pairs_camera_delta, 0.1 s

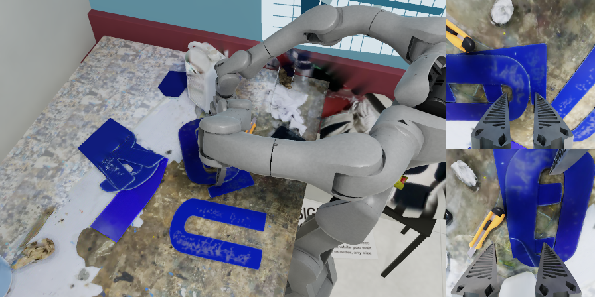R -2 -82 1542, -5 47 88, -97 18 -14, 119. L -26 97 1414, -17 63 76, 25 77 -59, 70. Camera 1210, 1 -61 -79

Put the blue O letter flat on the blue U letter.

R: position x=+0 y=+0 z=+0 rotation rx=+0.0 ry=+0.1 rz=+0.0 grip=-1 | L: position x=-2 y=+1 z=+2 rotation rx=+0.1 ry=-0.1 rz=+0.2 grip=-1
